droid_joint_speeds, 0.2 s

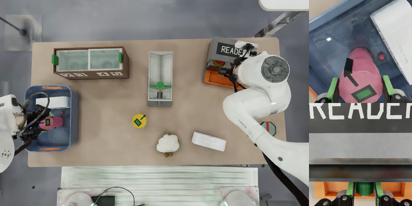R joints -1 17 10 -115 -11 142 30, 642 -323 52, 20 -4 -98, -21 -98 -1, 25. L joints 9 -15 -3 -141 -1 126 -57, 443 457 101, 0 0 -100, 91 -42 0, 60. Camera 457 -1 845, 8 1 -100, -2 -100 -1

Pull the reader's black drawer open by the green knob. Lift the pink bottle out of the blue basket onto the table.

[0.03, -0.25, 0.02, -0.36, 0.02, 0.11, 0.06, 1.00, 0.00, 0.00, 0.00, 0.00, 0.00, 0.00, 0.00, 0.75]
